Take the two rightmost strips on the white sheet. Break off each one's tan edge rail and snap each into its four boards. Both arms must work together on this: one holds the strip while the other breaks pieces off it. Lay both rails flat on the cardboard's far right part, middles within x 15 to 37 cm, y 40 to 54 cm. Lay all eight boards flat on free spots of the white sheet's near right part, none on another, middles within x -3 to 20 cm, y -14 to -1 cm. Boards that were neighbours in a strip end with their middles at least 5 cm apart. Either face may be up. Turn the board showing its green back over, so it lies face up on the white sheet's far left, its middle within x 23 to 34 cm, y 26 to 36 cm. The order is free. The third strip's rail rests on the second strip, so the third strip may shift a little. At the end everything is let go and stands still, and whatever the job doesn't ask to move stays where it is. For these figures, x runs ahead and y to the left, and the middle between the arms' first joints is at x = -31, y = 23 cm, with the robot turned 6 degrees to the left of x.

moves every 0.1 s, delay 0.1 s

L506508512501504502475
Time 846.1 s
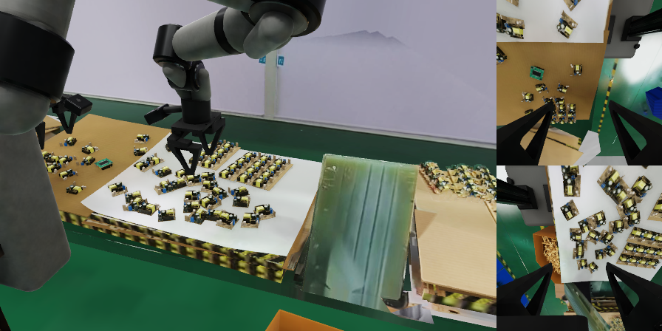C529 R477596428500600499532501595089e513508362 L388596456497600500471500404089e323508423

R499501499 L511516523502507505475
R499501499 L515519526503508505486
L518517524502509504500
L517518526503510505500
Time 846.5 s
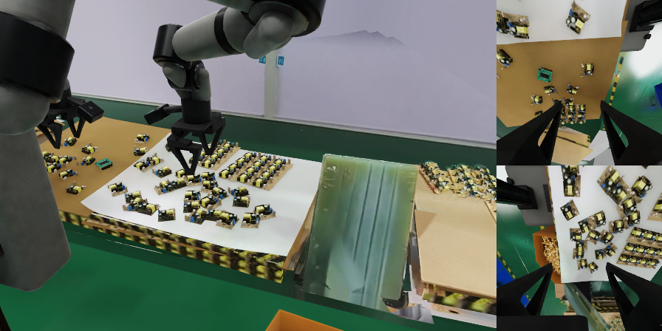C529 R477596428500600499532501595089e513508362 L392601465492600505463501407062e328512428

L514518526503509506500
L516518524502509505500
L516518527502509505500
L515518526503508505500
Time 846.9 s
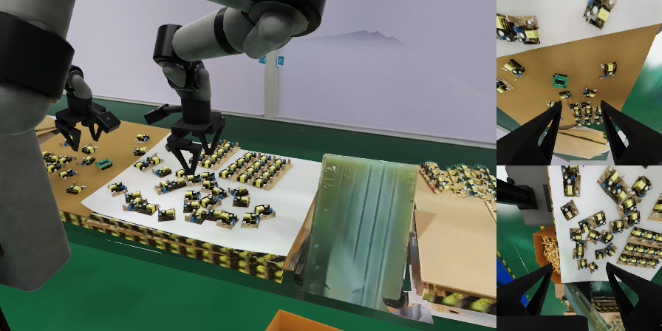C529 R477596428500600499532501595089e513508362 L397608476486598510452502412063e336518435

L510511513501505503500
L508512508501506504500
L504515511501507505500
L504516511501507505500
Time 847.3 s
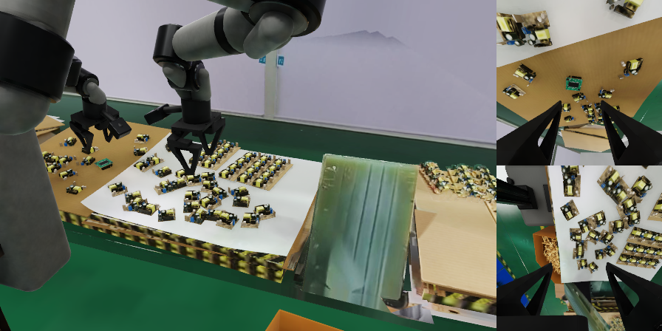C529 R477596428500600499532501595089e513508362 L401613484482597516445503417063e342522438

L504512509501505503500
L502509503500503502500
L499509500500503503500
L498510500501504503500
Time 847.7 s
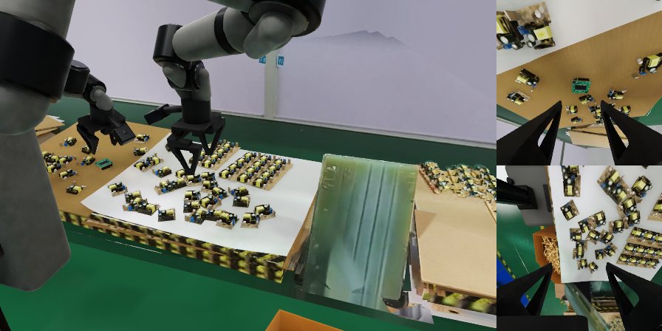C529 R477596428500600499532501595089e513508362 L402616487479596519440502420063e346524440

L497510500501504503500
L498508501501504502500
L498508501501503502500
L499508501501503502500
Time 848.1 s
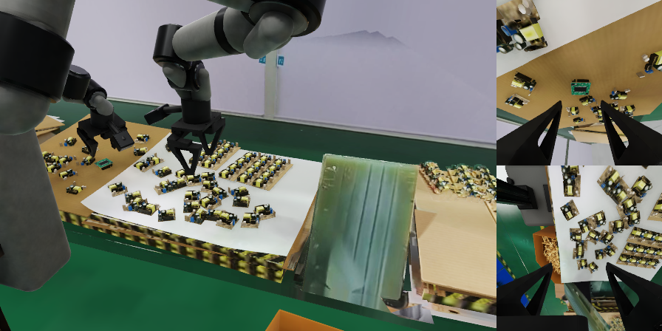C529 R477596428500600499532501595089e513508362 L401619488477595521436501423063e347525440

L499508500500503502500
L499508501501503502500
L499505501
L499504499
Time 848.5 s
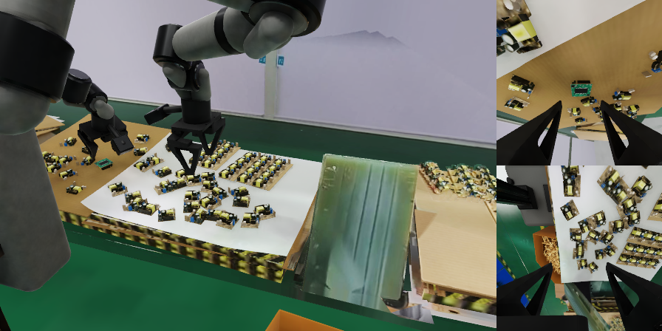C529 R477596428500600499532501595089e513508362 L401621488475594523434501425063e348526440

L500502499
L500502500
L500502500
L500502500
L500502500
L500502500
L500502499
L500502499
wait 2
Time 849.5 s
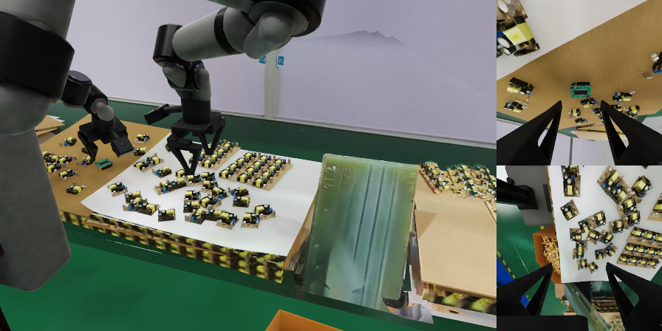C529 R477596428500600499532501595089e513508362 L401622488475594523433501426063e348526440

hold
L499508501
L498516502500499500500
L497518502
L498515502
Re497491503 L500508503
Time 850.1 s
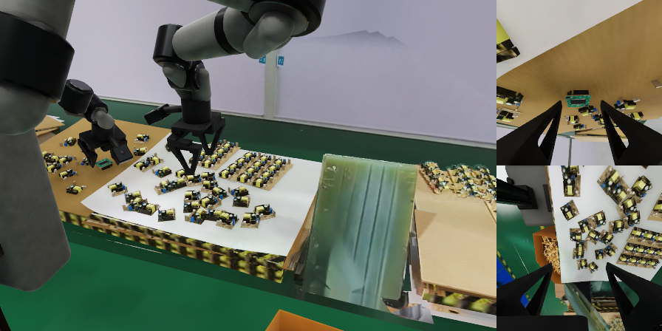C529 R477596428500600499532501595089e513508362 L399628488474594523434499425063e349529440

Re496489504 L500505503
R502498504 L501502502
R501496506 L501501502
R500499502 L501499502500500500460
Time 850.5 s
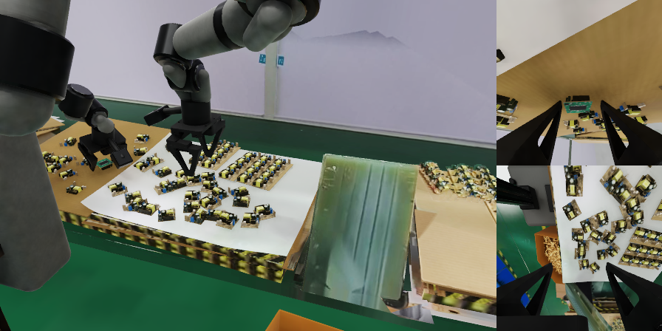C529 R477596427500600498532502595089e512505362 L399630488474594523433499425063e350531440

L501499502500500500460
L501499501500500499460
L501499501500500499467
R501500502 L501498501500500499467
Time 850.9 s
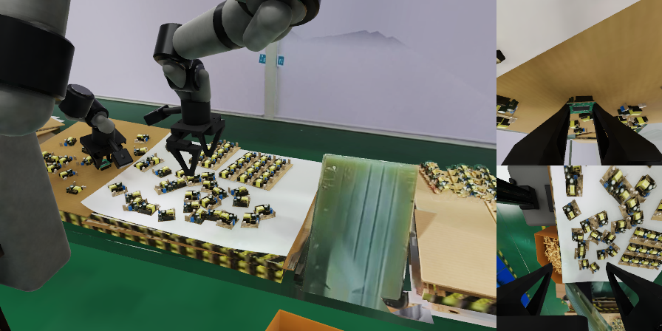C529 R477596427500600498532502595089e512505362 L399630489474594523433500426034e350531440

L501498501500499500467
R493497506506495501464 L501487501
R484494512513490502464 L500474501
R480493513515487503478e497489492 L503472499496499493490
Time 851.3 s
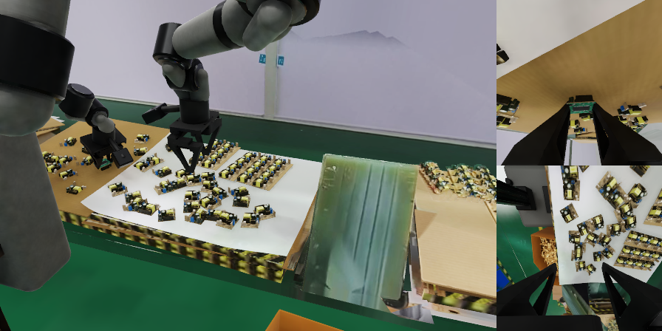C529 R475595430499600505527496596065e512505362 L399628489474594523433500426034e349530440

R481494511514487503500e496488493 L504477498492497486490
R484491515515488503500 L501483498490496484490
R485489519517488502500 L501486494490496484490
R482492513515488503500 L504486492490497484490
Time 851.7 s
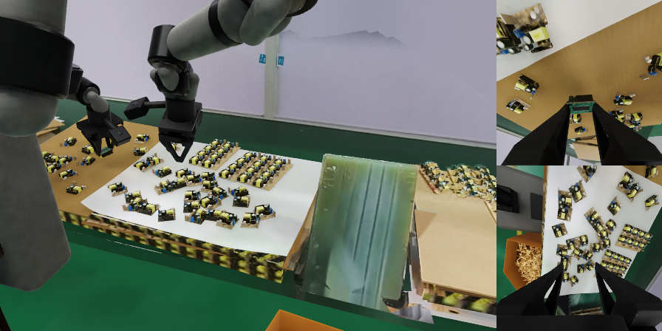C529 R466592436491596525509475596052e511502360 L402620488491599512436504423034e342525438

R479493511515487503500 L505485493489497484490
R480494511515487503500e497494501 L505484494490497484490
R480495510514488504500e496493504 L504484494490497483490
R484491517515488502500 L505485492490497483490
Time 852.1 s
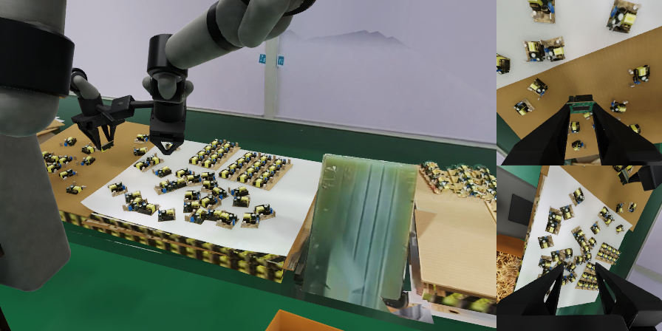C529 R457590440480588542494456589052e511501358 L405614486514599498440507420034e335523435

R482488519516487502500 L505485494490497484490
R479493514515487503500 L505486493490497484490
R480495512515487503500 L505486493490497484490
R479497511514487503500 L502487494489496484490
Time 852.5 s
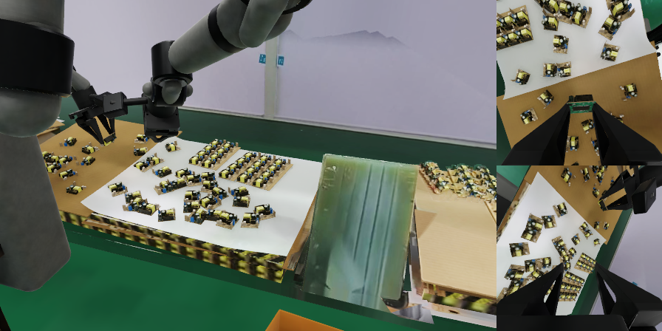C529 R450585448468576557481436574052e510502361 L409607482538591485444510418034e331523433

R480496512514487503500 L503487495489496484490
R478495514514487504500e498508518 L504487494490497484490
R476494515515487504500e498509521 L504488492490497485490
R475494515515487503500 L504489490489497485490
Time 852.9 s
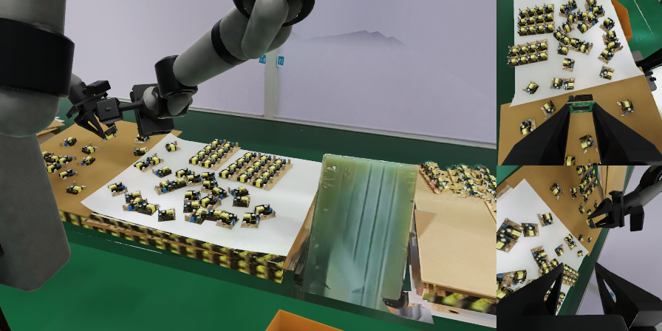C529 R442583453453561564473421555052e510506366 L412602480559577476450511414034e328526431

R476495514515487503500 L504489491489497484490
R480500513515487503500 L505489491489497484490
R482503511515487503500 L504490490489497484490
R482506511514487503500 L505489489490498484490
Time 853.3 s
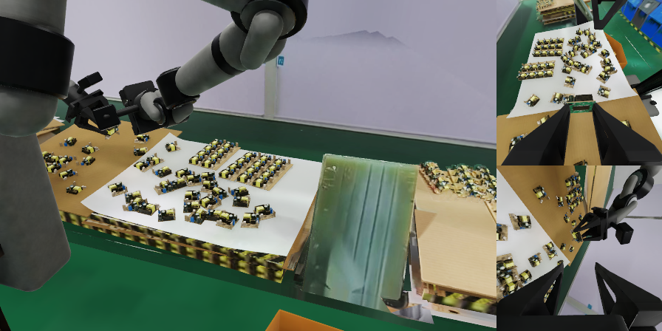C529 R433581459439544566468410530052e509512374 L415597476576557468456509411034e326530429

R481508512514487504500e498536515 L505490490490498484490
R487506507508492503500e501531505 L506490490489498484490
R494507499501498502500 L507490490489497484490
R499506495 L506493493494499490490
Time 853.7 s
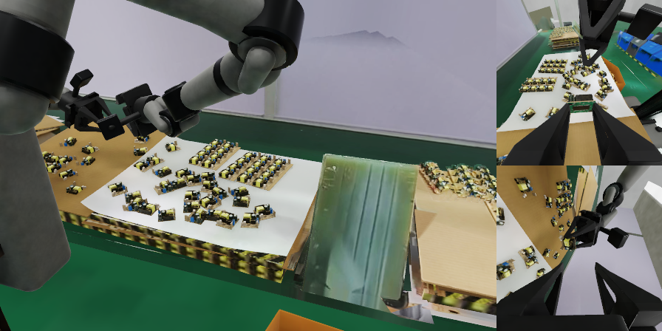C529 R428581464429531563468406511052e509521379 L418594472588534465461505408034e326535427

R500502498 L505493494495500491490
R500502498e503510492 L505489495494499489490
R500501498e504512491 L505490494494498489490
R500505496 L503496494496500494490
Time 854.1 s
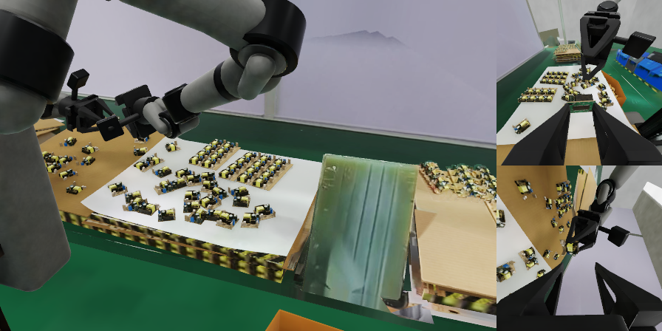C529 R428581464429530563469405510052e509523378 L420591470592518465464503407034e326539426

R501506496 L503495496497500495490
R501503498 L504492497497500494490
R501503498e502509493 L504493497497500493490
R501503498e503511492 L504493496497500493490
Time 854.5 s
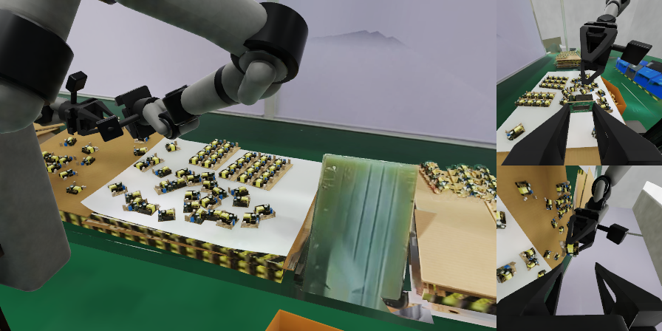C529 R427582463428530563469405510052e510525377 L421590468593510466465501406034e326542425

R500504496 L503494497497499494490
R499505495 L502494497497500494490
R500503497 L502494498498500496490
R500503498 L502495500
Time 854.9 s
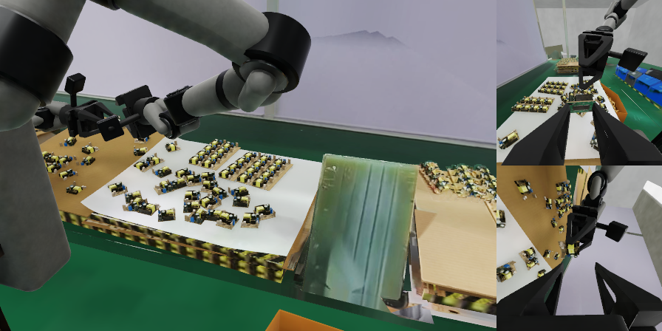C529 R428581463429530563469405510052e510528375 L422589466594502466466500406034e326544424

R500503498e501505495 L500496501
R500503497e501505495 L499496501
R500503497 L500496501
R501503498 L500496501
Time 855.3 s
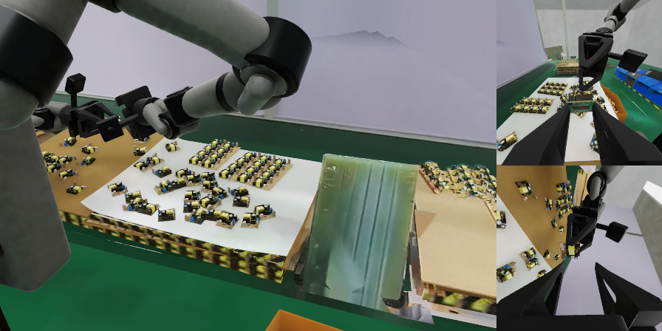C529 R427582463429530563469405511052e510529374 L422589466594501466466499406034e327545424

R500502498 L500497501
R500502498 L500496501
R500502498 L500496501
R500502498 L500496501
R500502498 L500496501
R501502498 L500496501
L500497501
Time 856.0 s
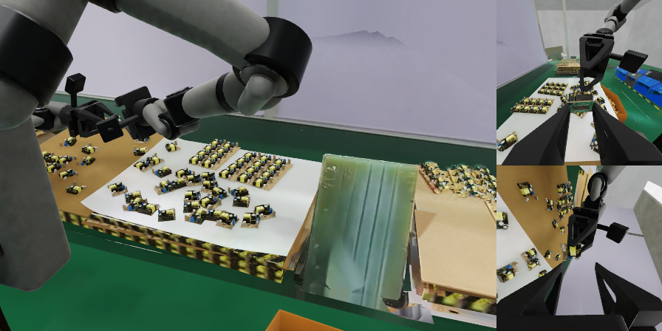C529 R427582463429531563469406511052e511529374 L422589466594501466466499406034e327545424

L500497501
L500497501
L500497501
L500497501
L500497500
L501498500
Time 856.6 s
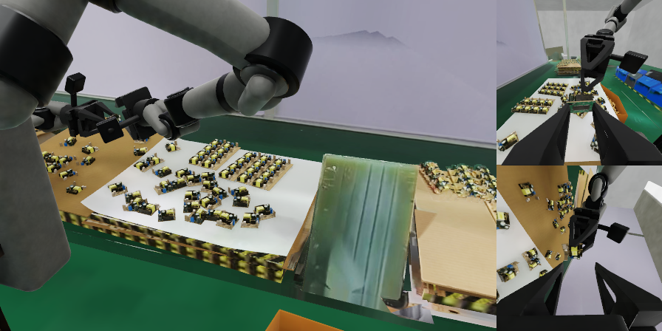C529 R428582463429531563469406511052e511529374 L422588467594501467467499406034e327545424

hold
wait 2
R497504502
R493507504
R492509505
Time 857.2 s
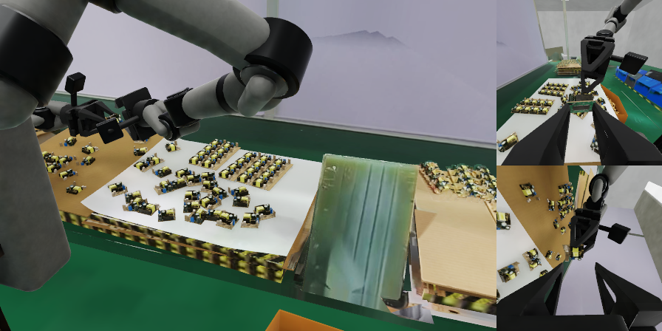C529 R427583462428531562468406511052e510529374 L423588467594501466466500406034e327545424

R493509506
R497506506
R497503507e498513499
R497502508e498514499
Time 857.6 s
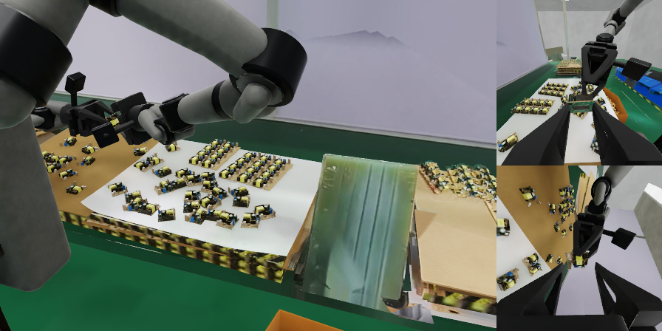C529 R425586464428532562468406511052e509533376 L423588467594500466466500406034e327545424

R494503504
R491502501
R495500503
R496501504
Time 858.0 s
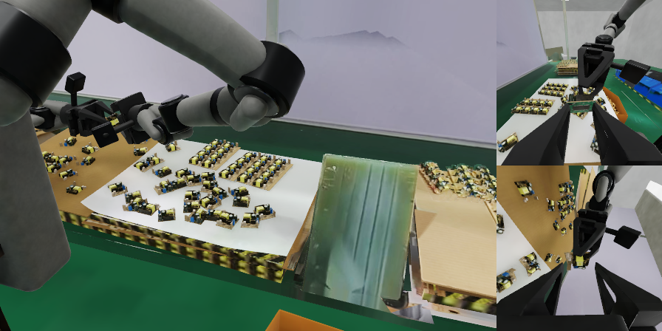C529 R423586465429531563468406511052e509536376 L423588466594500466466500406034e327545424

R497503504
R498503504
R499502503e499509498
R500502503e499509497
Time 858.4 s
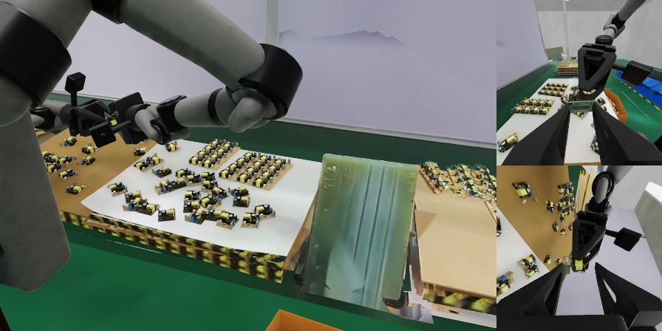C529 R422587466429531563468406511052e508537377 L423588466594500466466500406034e327545424

R498501500500500500460
R498500500500499500460
R499499501500499500461
R500500501500500500477
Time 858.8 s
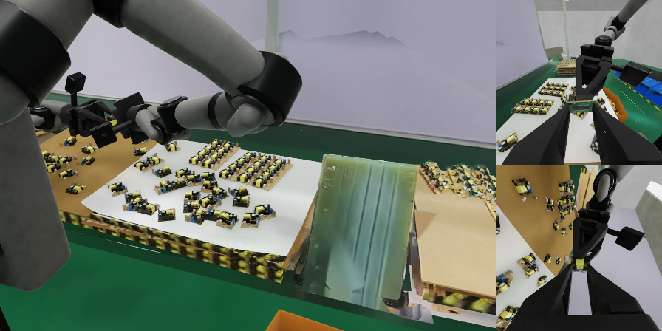C529 R422587467429532563468406511023e508539376 L423588466594501466466499406034e327545424

R499500500500500500477
R500499501500500500477
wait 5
L499500500500500500523
L500500500500500500523
L500500500500500500521
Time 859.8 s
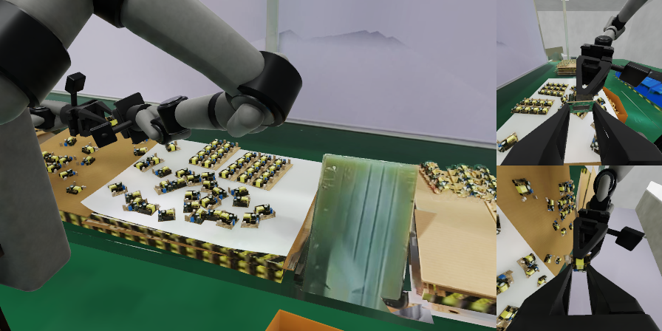C529 R422587467429532563468406511023e508539376 L423588467594500466466499406043e327545424

hold
hold
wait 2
L492503503
L485506505
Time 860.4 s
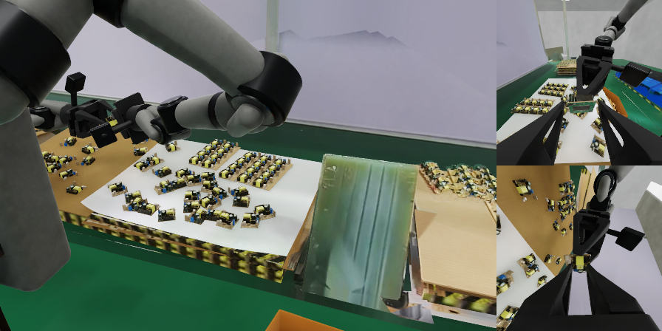C529 R422587467429532562468406511023e508539376 L423588467594500466466500406055e326544424

R508506510497500493490 L485507505507499503500
R517511520494501486490 L489509503513499507500
R523512527494501482490 L493506503517498508500
R522509528495501482490 L495501504518498507500
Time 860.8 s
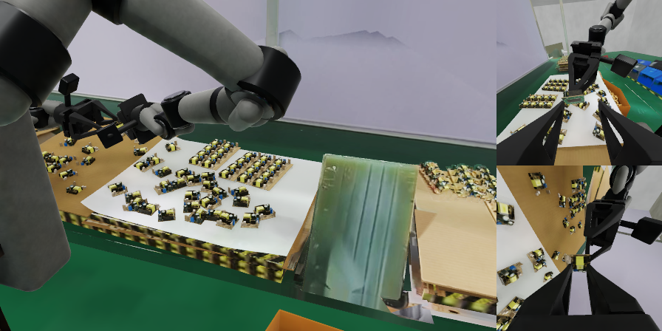C529 R426591471434545560456412517023e507537379 L418590468594509468467509406055e325543424

R520510526494501483490 L494499504519499507500
R520510525494500483490 L493501504518499508500
R521510527494500483490 L494500504518498508500
R522511528494501484490 L495499504518498507500
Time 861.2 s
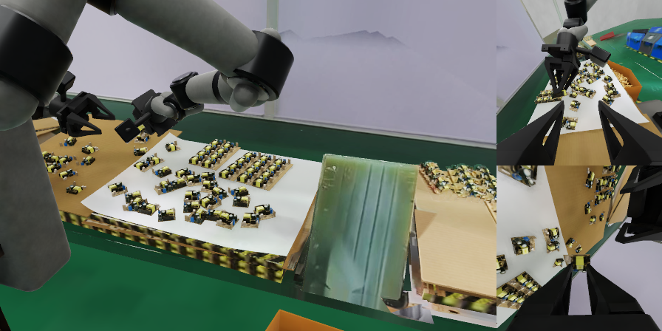C529 R435597481448565556436428525023e505534386 L416591469593526474467529410055e322537423

R513506519497500490490 L496499502511499505500
R512507519496500489490 L496500502511500505500
R517513522494500486490 L496501503515499506500
R514507519497501490490 L497500502511499505500
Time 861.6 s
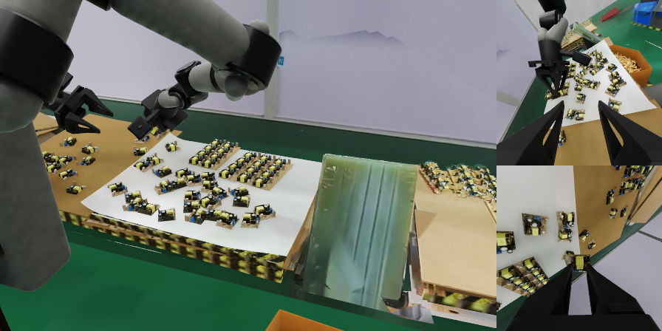C529 R442602489462578550424443531023e501533393 L415590470591537481465544417055e320532423

R511507517497500489490 L497501502512499506500
R513514518495500485490 L496502504516498507500
R514518520494501482490 L496499504518498507500
R509514519494500482490 L495500504518498508500
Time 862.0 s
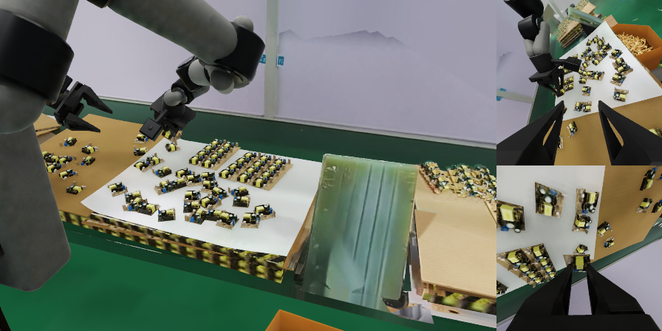C529 R448608496478587545415461535023e495533401 L414589472588546491463557427055e318527422

R505516515494499483490 L495501503518498508500
R503518514494500483490 L495501502518498508500
R503521511494500485490 L495501503516498507500
R500518510495500488490 L496500502513499506500
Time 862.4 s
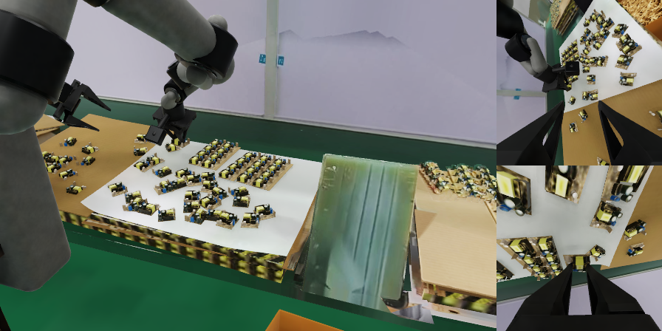C529 R452617501501593536409486538023e484533410 L413589473583556507458570442055e316521420

R499515508497500491490 L496501502511499505500
R499511505498500493490 L497500502508499503500
R499512501498500497490 L497501502508499503500
R500511500 L497501502509499504500
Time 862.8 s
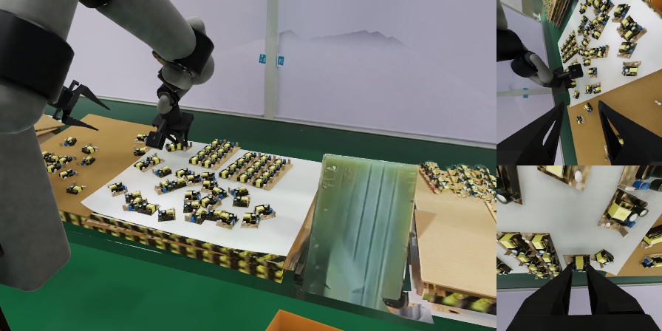C529 R453621505513594533408499539023e475535415 L412589473579559516454575452055e315518418

R500510499 L498500500508499504500
R498508499 L498499501506499503500
R498507500 L498500502506500502500
R499505500 L498501502504500502500
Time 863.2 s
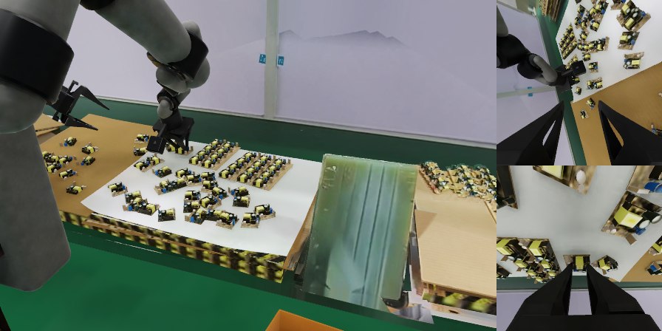C529 R453625505514594532408501539023e472536416 L412589474577560522451577459055e315516417

R499506499
R499506499
R499507499
R499504500
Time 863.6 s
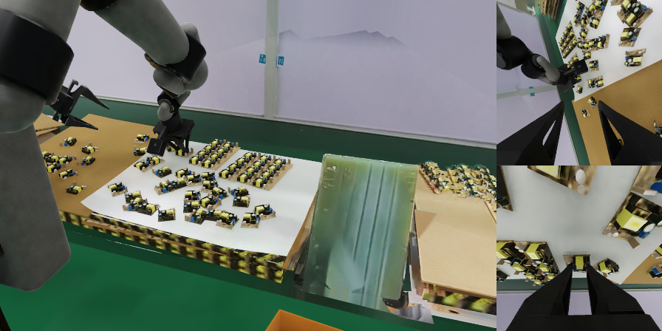C529 R453626505514594532408501539023e471537417 L412589474576560523451578460055e315516417

R500503499
R500503498
R500503498
R500503498
R500503498
R500503498
R499503499
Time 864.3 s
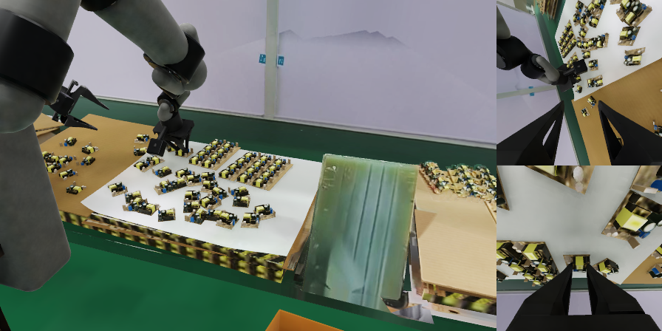C529 R453626505514594532408500539023e471537417 L412589474576561524450577461055e315516417

R499502499
R501503498
R501503498
R501503498
R501502498500500500516
R501502498500500500515
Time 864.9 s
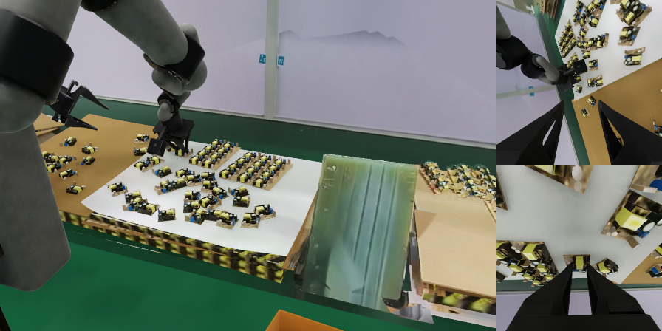C529 R453626505513594532408500539023e471537417 L412589474576561524450577461055e315516417

R500502499500500500514
hold
R500497503
R500497502
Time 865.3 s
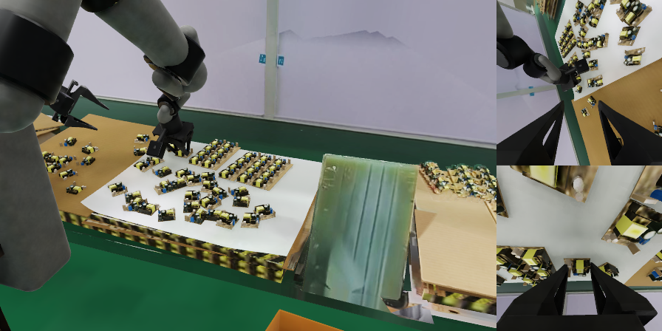C529 R452628504513594532408500539036e472537416 L412589474576561524450577461055e315516417

R501497502
R501485502
R501473502
R509460493500501499500
R517453485
R530466479500503498500
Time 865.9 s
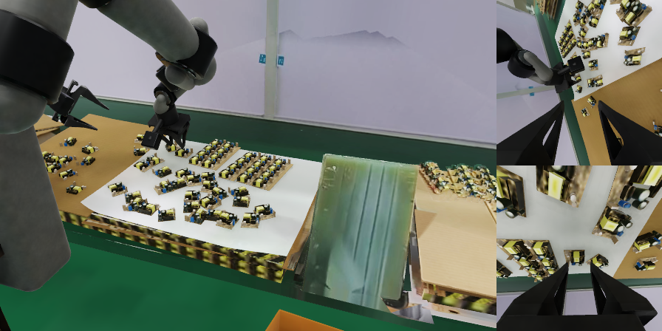C529 R450618501510595531407498537036e478534413 L412589474576561524450577461055e315516417

R539481479500504498500
R537489480499503498500
R534494480
R532495481500502499500
